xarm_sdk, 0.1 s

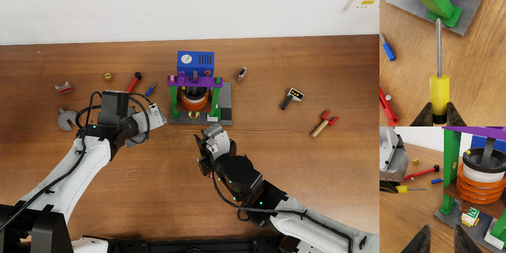R 287 -10 174, 83 49 -28, 51 -86 0, 21. L 364 161 93, 49 -24 -84, -84 -38 -38, 14. Camera 70 30 787, 37 -2 -93, -3 -100 1
right.set_servo_cartesian([286.7, -10.0, 174.3, -179.4, -73.6, 29.9])
right.set_gripper_position(180)
left.set_servo_cartesian([364.2, 160.7, 93.1, -155.8, -22.9, -75.7])
left.set_gripper_position(119)

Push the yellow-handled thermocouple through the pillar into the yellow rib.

right.set_gripper_position(177)
left.set_servo_cartesian([399.6, 167.0, 122.1, -144.5, -19.9, -91.0])
left.set_gripper_position(0)
